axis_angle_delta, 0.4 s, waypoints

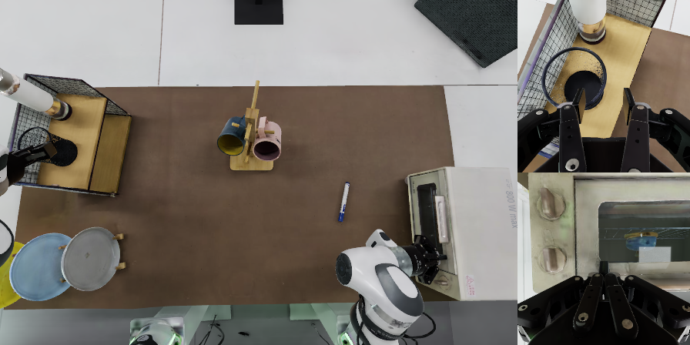R 336 -510 173, -2 -93 -35, 100 -2 0, 0. L 637 546 290, 55 14 -82, 25 -97 0, 45. Camera 479 12 882, 15 -1 -99, -2 -100 1

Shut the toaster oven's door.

right position: 0.1 -1.4 0.3; rotation: -1.00 -0.04 0.03 1.1; gripper: 0.0
left position: 0.0 0.0 0.0; gripper: 4.5
